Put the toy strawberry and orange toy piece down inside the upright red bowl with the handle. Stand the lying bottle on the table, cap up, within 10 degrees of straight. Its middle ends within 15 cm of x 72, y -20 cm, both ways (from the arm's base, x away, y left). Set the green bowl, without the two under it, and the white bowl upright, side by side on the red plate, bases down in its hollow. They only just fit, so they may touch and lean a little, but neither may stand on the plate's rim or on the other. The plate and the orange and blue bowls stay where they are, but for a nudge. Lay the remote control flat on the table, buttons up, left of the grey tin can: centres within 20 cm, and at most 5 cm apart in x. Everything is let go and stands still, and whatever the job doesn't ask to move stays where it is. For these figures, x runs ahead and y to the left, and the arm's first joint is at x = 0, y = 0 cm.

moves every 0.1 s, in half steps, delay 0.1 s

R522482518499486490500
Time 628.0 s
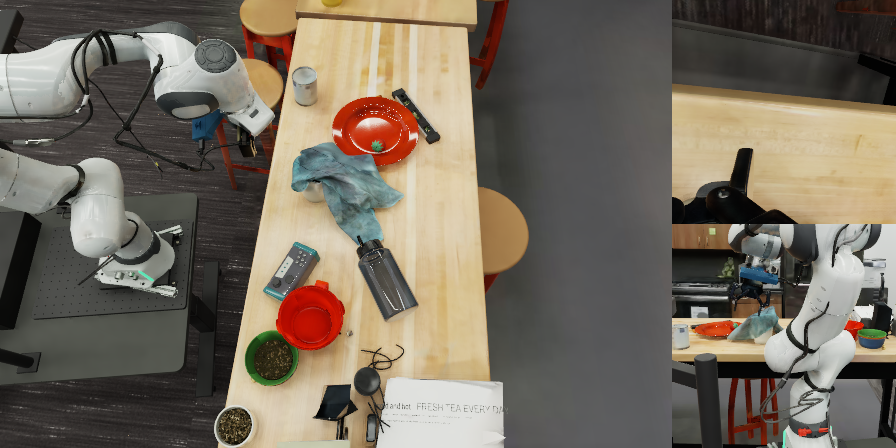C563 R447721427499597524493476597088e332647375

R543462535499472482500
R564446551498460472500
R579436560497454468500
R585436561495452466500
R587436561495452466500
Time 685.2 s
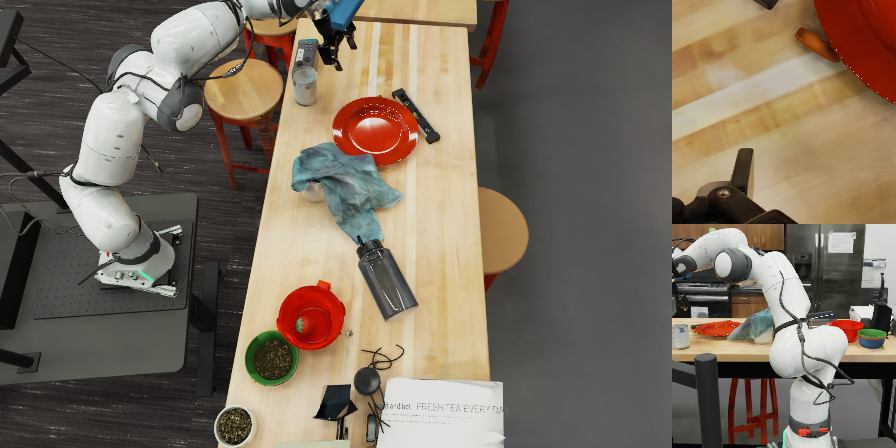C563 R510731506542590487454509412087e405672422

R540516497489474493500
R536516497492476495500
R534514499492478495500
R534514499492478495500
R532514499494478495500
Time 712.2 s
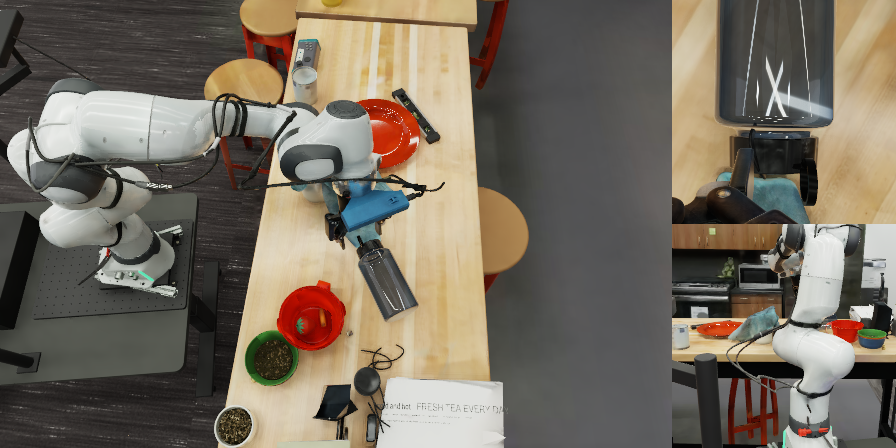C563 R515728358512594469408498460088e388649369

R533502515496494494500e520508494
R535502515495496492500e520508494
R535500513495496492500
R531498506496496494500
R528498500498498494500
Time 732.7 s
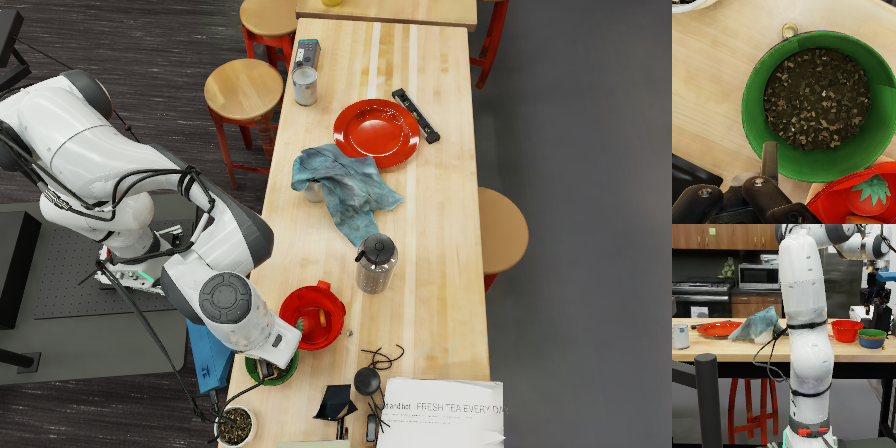C563 R464728296500600499466501594059e376644376

R504592500502476500495
R506566500502480500500
R506554500502486500500
R508546501502490500500
R508542501502492500500
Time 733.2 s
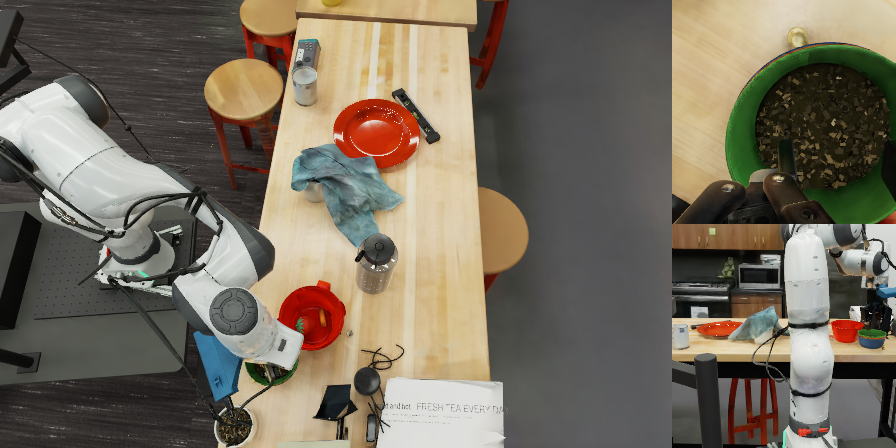C563 R464742296500600499458500591049e375645372

R508532501502494500500
R508528501
R508526501
R508526503
R508528503
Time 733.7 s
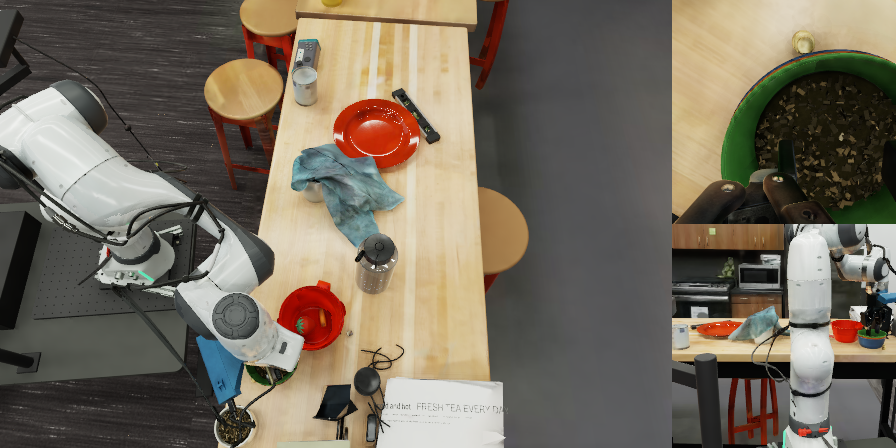C563 R463747295500600500456500590049e375645369

R510528505
R510528505
R510522505
R510516503
R510510503
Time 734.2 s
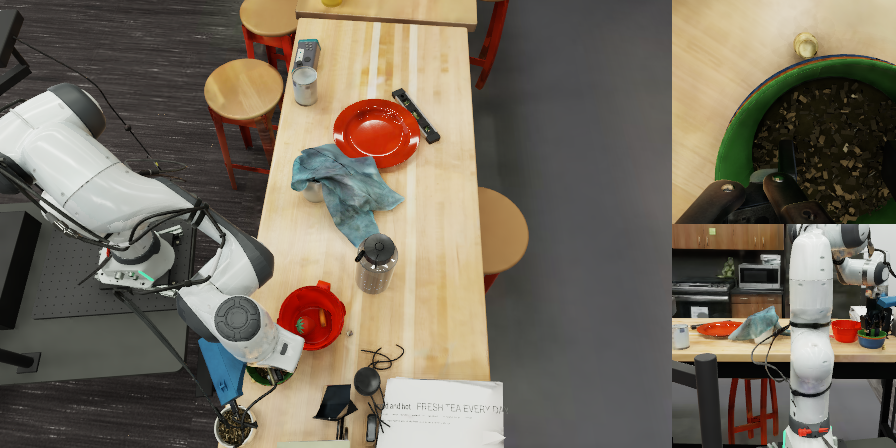C563 R463750295500600500455500589049e375645368

R510508503
R510508505
R510508505
R510506505
R508504503502498500538
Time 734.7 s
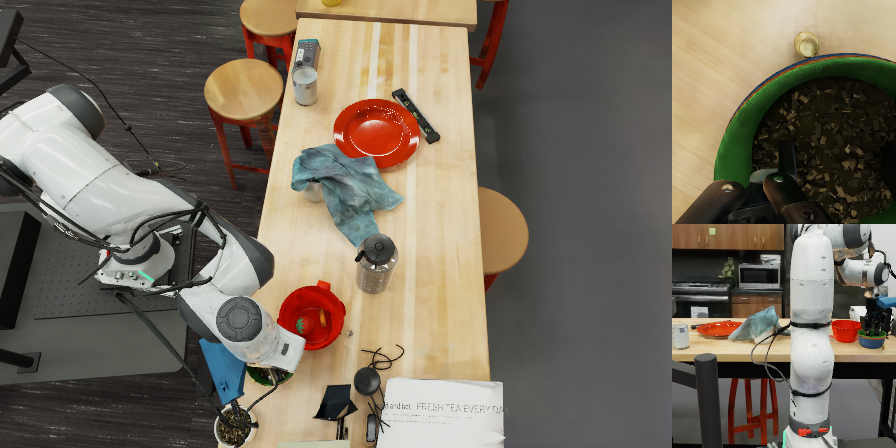C563 R464751296500600500455500589049e375645367

R504500500502500500538
R502498498500500500535
R502496496500500500526
R500496496500500500517
R500496498500500500514
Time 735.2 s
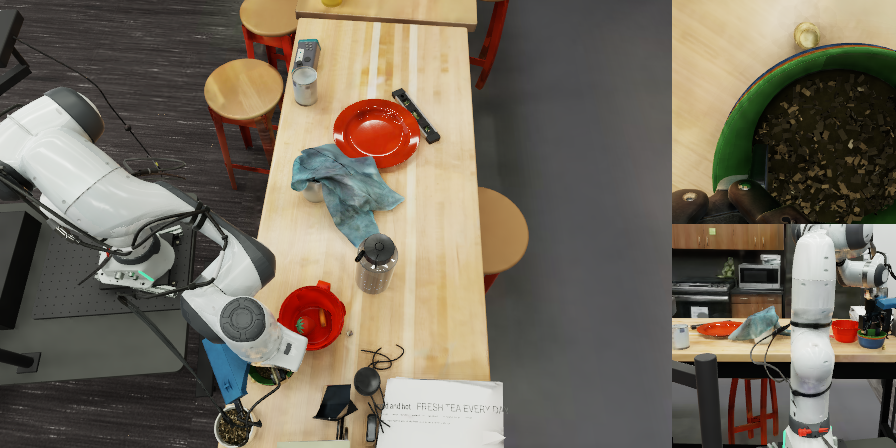C563 R465752296500600500455500589074e375645365

R498496498500500500513
R498496500500500500513
R498496500500500500514
R498496500500500500513
R498496500500500500514
R498498502500500500513
R498498502500500500513
R498498502500500500513
R498498502500500500513
R498498502500500500513
R498498502500500500514
R498498502500500500513
R498498502500500500513
R498500502500500500514
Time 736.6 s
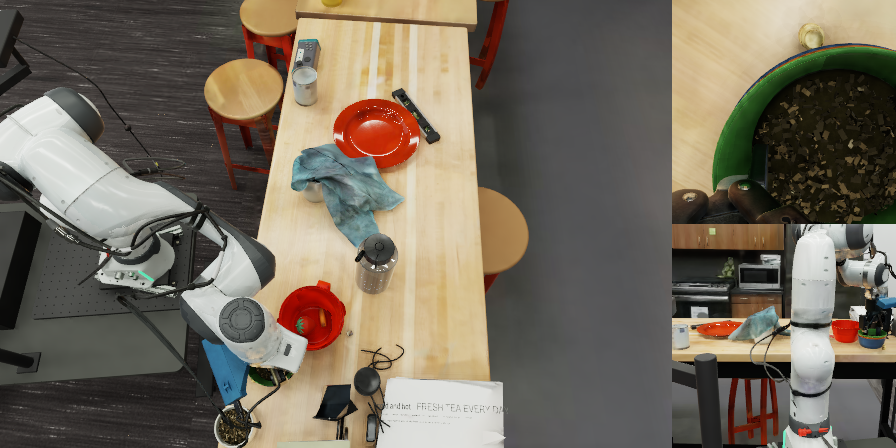C563 R465751295500600500455500589074e375645365

R498500502502500500513
R498502502502498500513
R496502502502498502513
R496502502500498502513
R496502502500498502513
R496502500500498502513
R498502500500498500513
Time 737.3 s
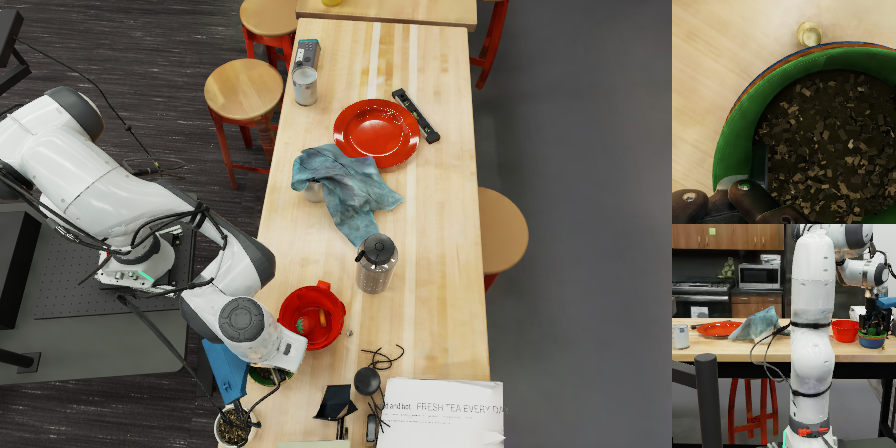C563 R465751296500600500455500589074e375645365

R498502500500500500513
R498502500500500500513
R496490498496500504513
R494478495493500509513
R493472493483500515513
R495468490476500522513
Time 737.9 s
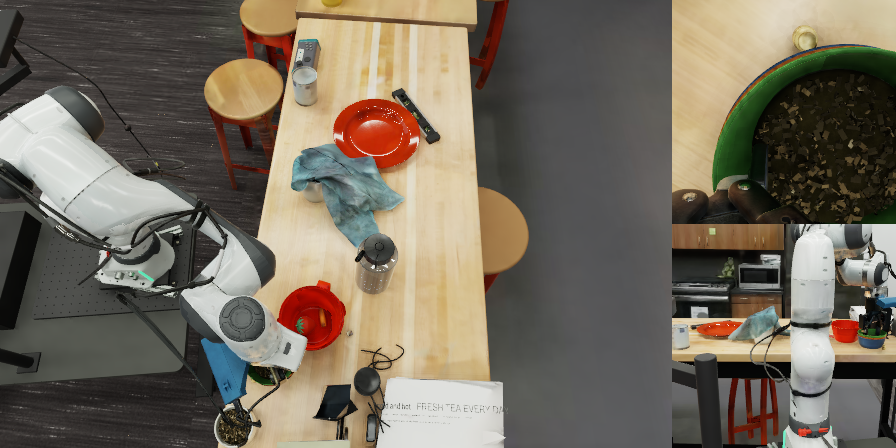C563 R464751296498600499454500589074e375645366

R499466490470502526513
R501468492470504528513
R503470492470506526513
R507472489470506524513
R505478484476506520513
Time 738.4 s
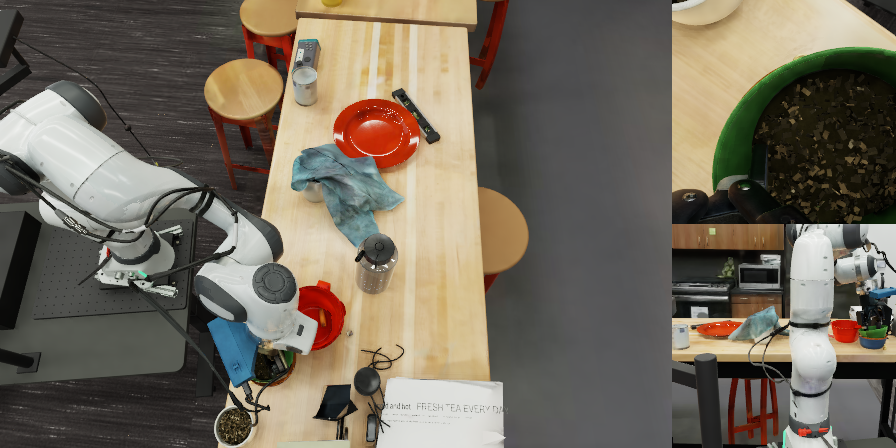C563 R461745295481596482452507587074e376645368

R500482476479504516513
R498466472487504509513
R498450472492504503513
R507426487503504492513
R510410499513504483513
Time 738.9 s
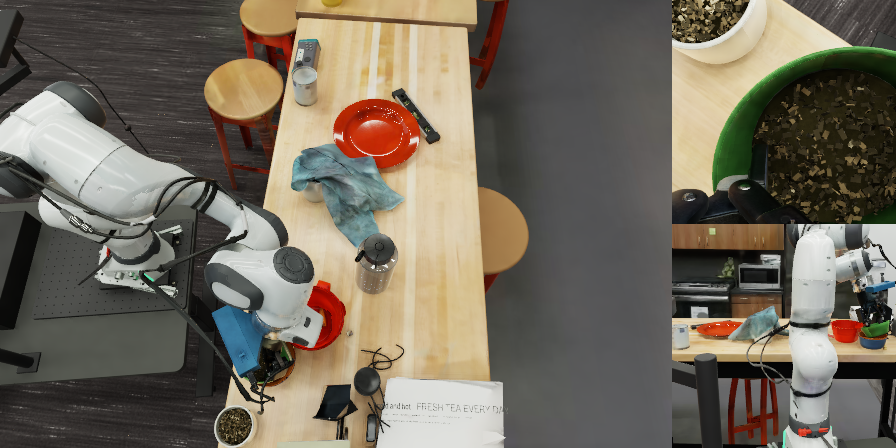C563 R459740293472592473452511587074e377645368

R515400539518502478513
R518394571520502476513
R522398601518500478513
R524404618516500479513
R523420613511500483513
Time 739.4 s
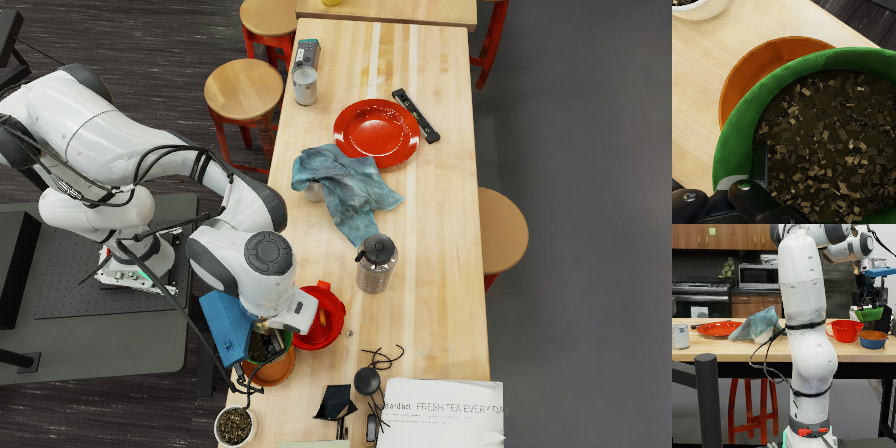C563 R463724304485598488454504589074e376645381

R520434599509500485513e475502568
R515448585509500487513e474502546
R510468555507500491513
R510478553509502493513
R515482559509504493513
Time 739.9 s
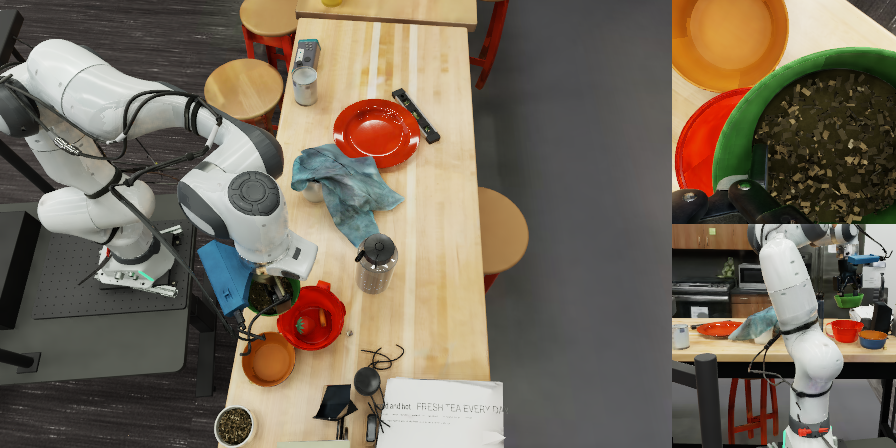C563 R467712323494600493453504588074e372645395

R518478573509504493513
R514480555505504494513
R515478561504506496513
R517480567504508496513
R522480578506510496513
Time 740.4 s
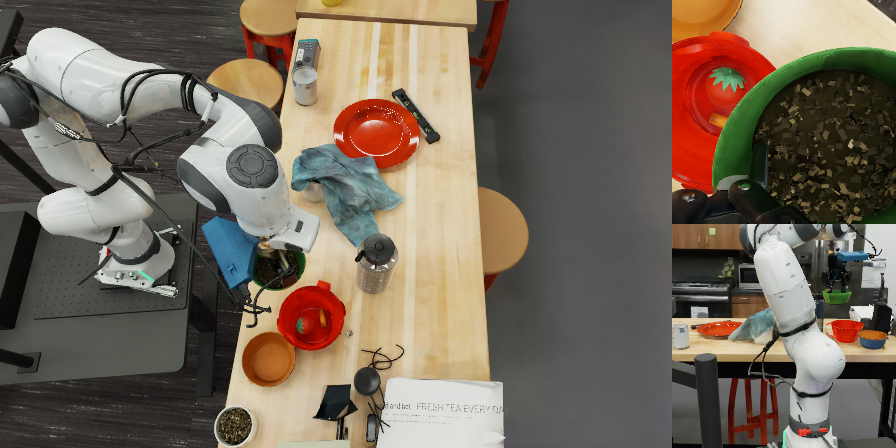C563 R470708336498600497452501588074e369646400

R519484559504508498513
R519486561504508498513
R523488566504510498513
R528490578504510498513
R523492562502510500513e496498496
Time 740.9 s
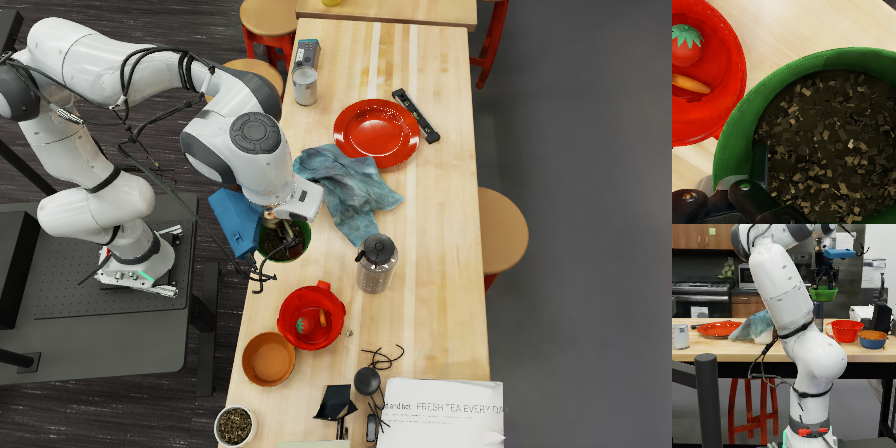C563 R473705350500600500452500588074e367647405

R523494566500508502513e496498496
R526494570500508502513
R530494578502510502513
R527496558502510502513
R527496562502510500513
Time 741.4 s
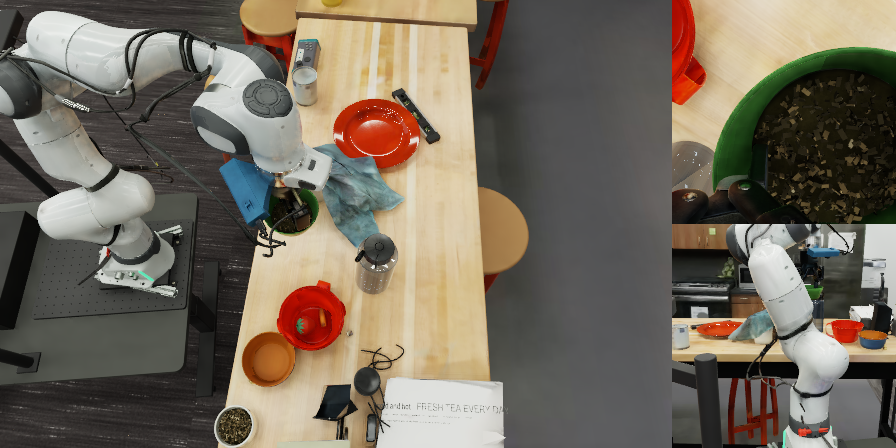C563 R477704364500600500453500588074e365648407

R528494568502510500513
R531494580502510500513
R525494562500508502513
R525492566500508502513e511496485
R528492570500508502513e512494479
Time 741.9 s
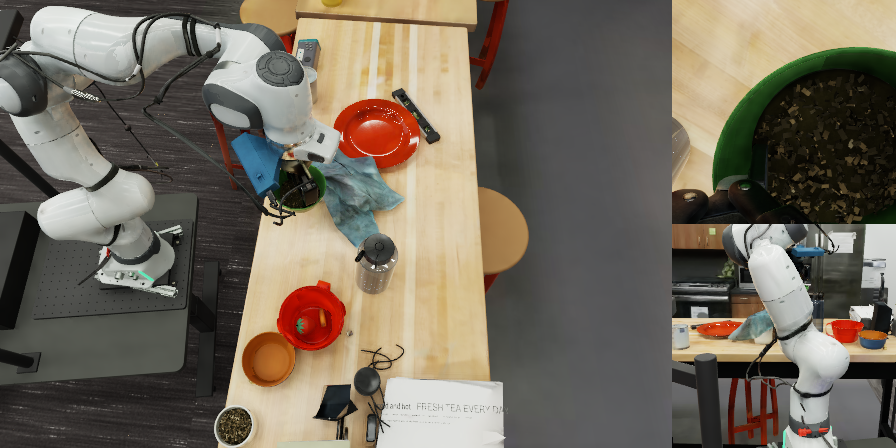C563 R480704378501600500454501589074e364648409

R532490580502510502513
R529492562502508502513
R531494562502508502513
R533494564502508502513
R536492575504508502513
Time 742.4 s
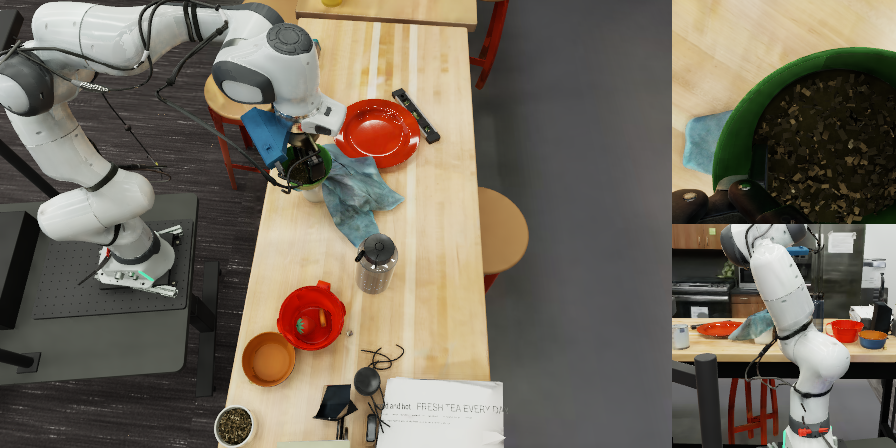C563 R484703393501600499455501589074e365649409

R533492558502508502513
R535492557502508502513
R539494557502508502513
R543496565500510502513
R538492547500508500513
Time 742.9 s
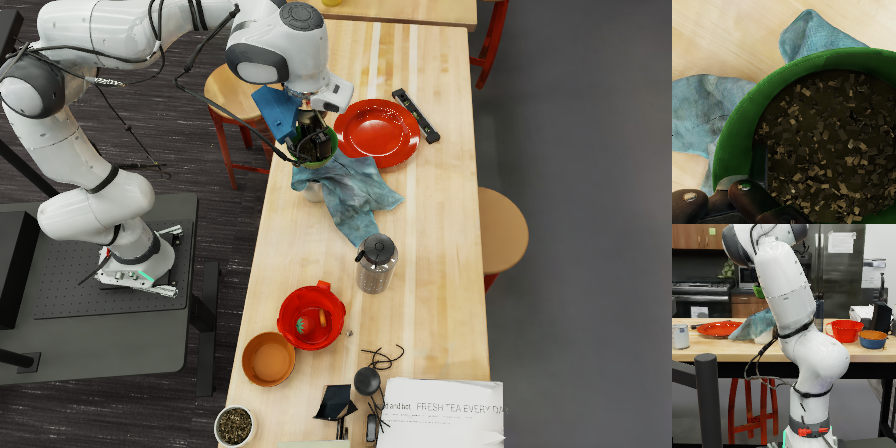C563 R487704408500600500455500589074e368649408

R540494551502508498513e542490448
R545494555502508498513e546492448
R552498568504508498513
R548492552504508496513
R550492550503508492513
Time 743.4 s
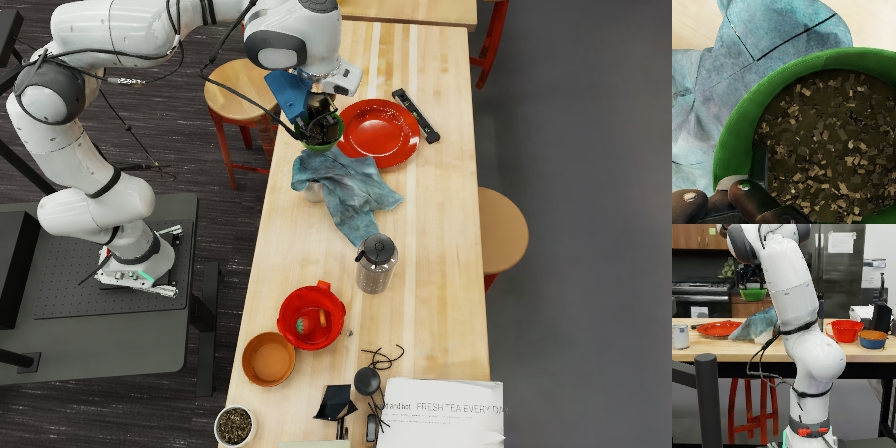C563 R490708422496600499456500590074e374649406

R554492554503508492513
R558496568503508492513
R552494554501508492513
R554502554499508490513
R557508560499508492513
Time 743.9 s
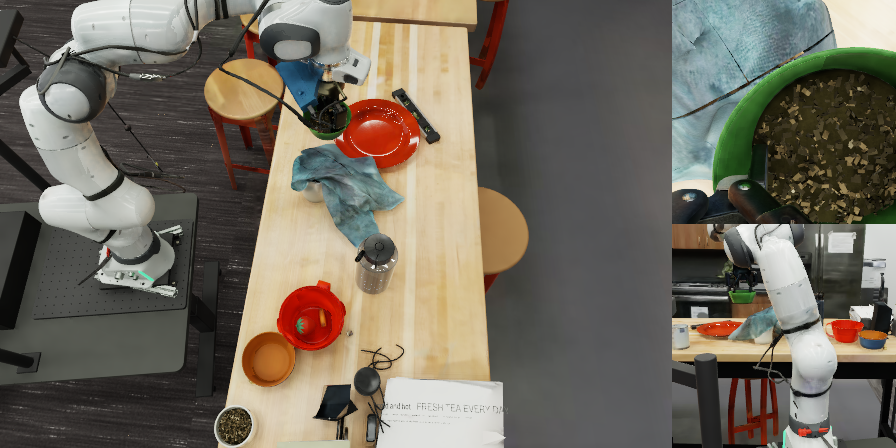C563 R495712433496600501455498589074e380652410

R562512571499510492513
R556504554499510492513
R558506553497508492513
R557506558499508492513
R559506565501508492513
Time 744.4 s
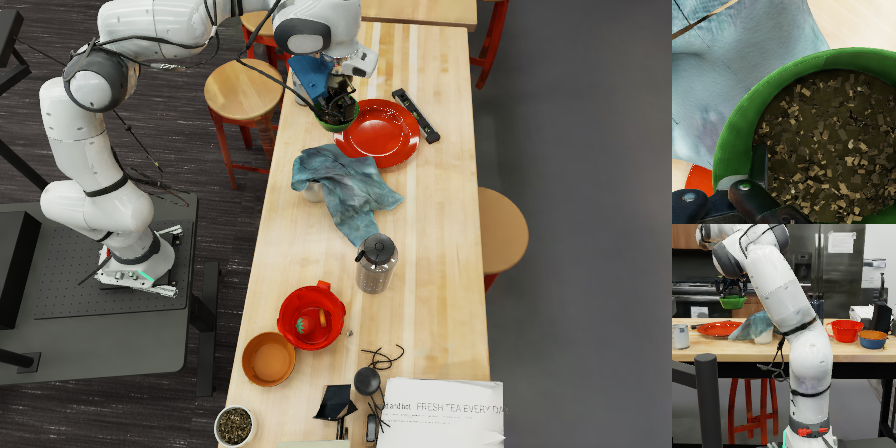C563 R500719445497600500456499590074e385658419

R552500554502508494513
R550496548502508494513
R545490540502508494513
R541484537502508494513
R537480533502508496513
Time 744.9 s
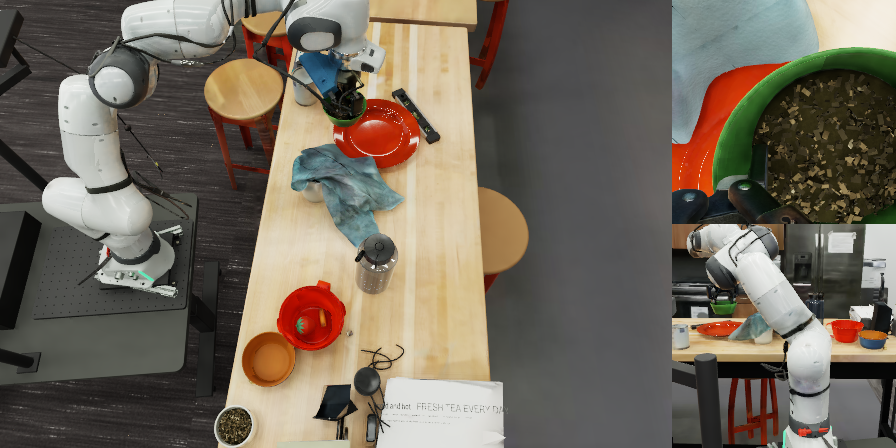C563 R506726455498600499456500590074e391665425

R532476529504508496513
R530474524504508496513
R530470520504508494513
R528468520504508496513
R526468520504508496513
